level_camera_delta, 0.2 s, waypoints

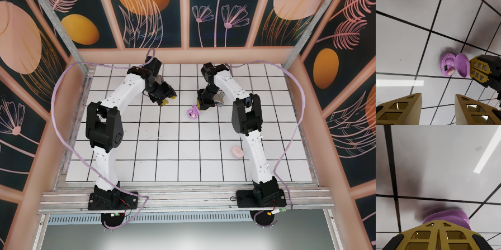R 62 912 602, -35 92 -15, 23 -7 -97, 0. L -83 817 587, 48 86 16, 80 -51 32, 27. Camera 953, 0 88 48, 100 0 0

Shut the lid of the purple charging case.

R485486500506501502500 L501490498501501499499
